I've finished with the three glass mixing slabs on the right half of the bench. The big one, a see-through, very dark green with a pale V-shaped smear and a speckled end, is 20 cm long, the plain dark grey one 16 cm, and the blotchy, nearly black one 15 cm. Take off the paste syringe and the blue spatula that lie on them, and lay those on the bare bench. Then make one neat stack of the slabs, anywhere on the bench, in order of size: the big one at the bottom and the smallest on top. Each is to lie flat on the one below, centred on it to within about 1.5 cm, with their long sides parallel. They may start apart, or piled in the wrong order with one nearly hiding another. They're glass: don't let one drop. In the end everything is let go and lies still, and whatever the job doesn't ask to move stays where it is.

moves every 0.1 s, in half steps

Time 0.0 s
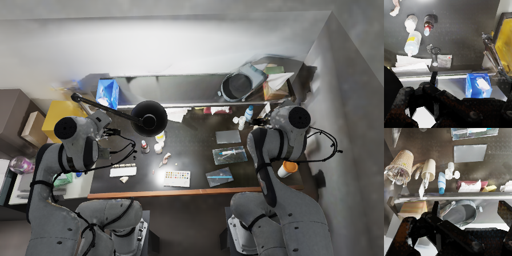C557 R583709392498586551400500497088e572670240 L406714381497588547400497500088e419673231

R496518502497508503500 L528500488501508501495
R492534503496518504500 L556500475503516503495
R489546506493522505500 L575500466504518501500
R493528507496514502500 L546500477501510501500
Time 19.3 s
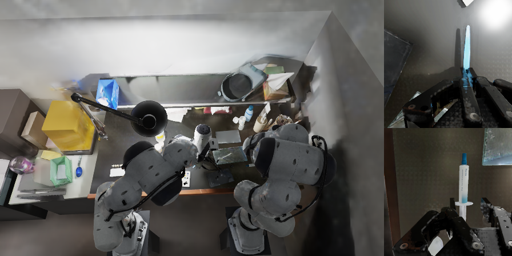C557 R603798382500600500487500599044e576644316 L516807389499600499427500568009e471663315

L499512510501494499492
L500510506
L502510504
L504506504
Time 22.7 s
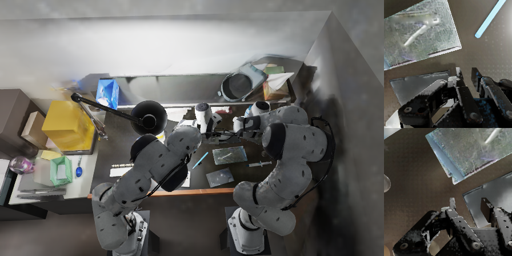C557 R583797419492600501407492535044e587651335 L533798415520598497404521517021e475672327

R489504539502464507500 L529502543500478492500
R489506536500466508500 L526504540500480492500
R493506531502472507500 L521504533498484493500
R497504524500478506500 L518502525500488494500
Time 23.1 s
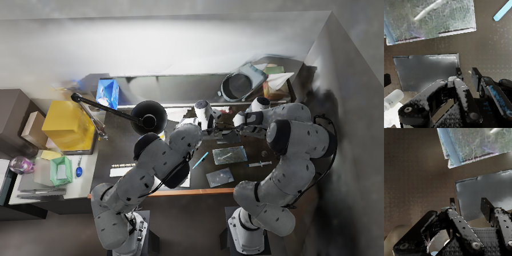C557 R580798426486599501402486511044e592655340 L538798423526596500404526503021e476676331

R498502511500488503500 L512502514500494497500
R496500510499490501500 L510502512500494497500
R498502511500490500500 L509504514500492497500
R496502513500488503500 L512502517500492497500
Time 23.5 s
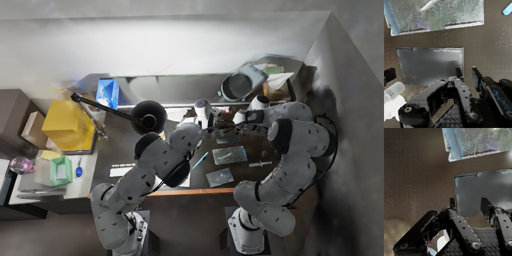C557 R580799429485599500401485502044e594656342 L539798425529596501404529498021e476677332

R498504511500488503500 L512504514500494497500
R498502511500490503500 L512502514500494497500
R496502513500490503500 L509502517500492497500
R498502509499492501500 L506504511
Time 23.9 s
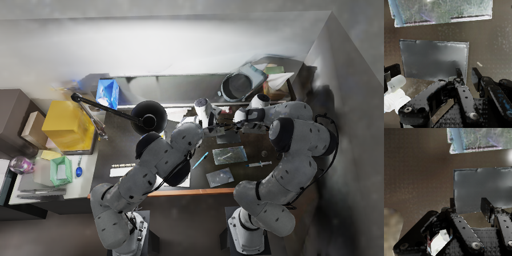C557 R579799432482598499402482493044e596658344 L541798428530595502405531493021e477678334

L506504505
L503504500
hold
hold
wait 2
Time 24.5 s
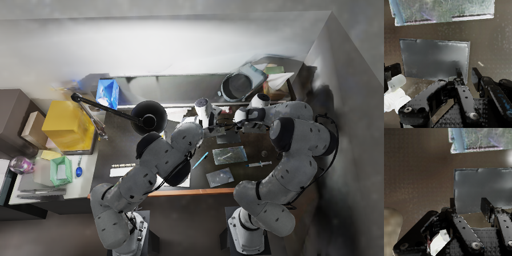C557 R579799432482598499402482492044e597658344 L541798429531595502405531493021e477679334

hold
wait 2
R501520499 L500522503500502500500
R500536497500504500500 L500538506
R500544500 L499544510500504500500
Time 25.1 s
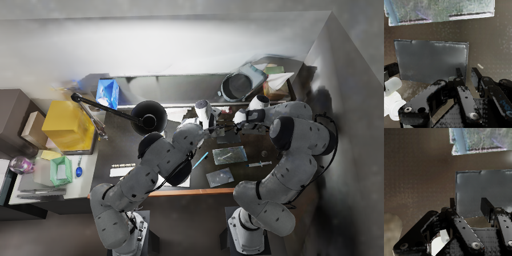C557 R579802431483598498402482493044e597660346 L541802429530595502405530493021e478681335

R499532501 L500528508
R501520501 L502516504
R499518501 L503516500
R499520501 L503518500
